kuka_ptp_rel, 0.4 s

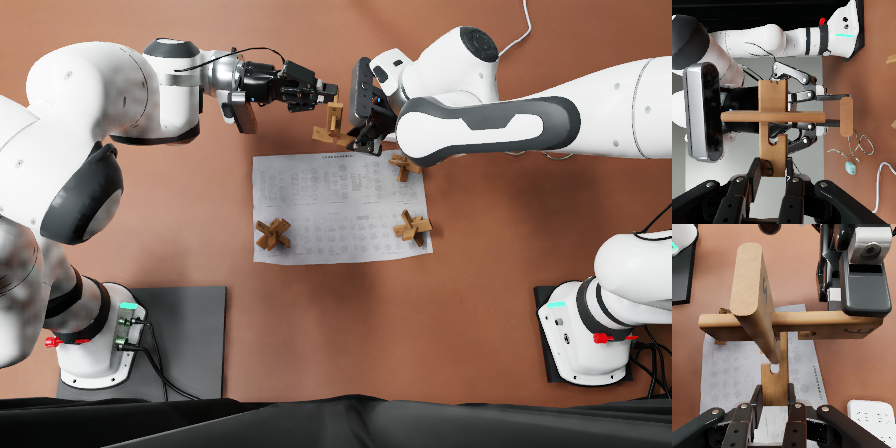R joints -15 0 71 -135 36 157 -60, 317 -20 236, 3 49 -87, 100 -8 -1, 27. L joints 88 -23 -116 -134 -119 84 -130, 374 25 313, -18 -98 0, 1 0 -100, 27. Camera -165 29 1102, 33 -1 -94, -1 -100 1

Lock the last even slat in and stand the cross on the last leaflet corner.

R: PTP_REL {A1 -0.32, A2 -0.13, A3 0.29, A4 -0.08, A5 0.27, A6 0.03, A7 -0.22}
R: GRIP(0.5)
L: GRIP(0.3)
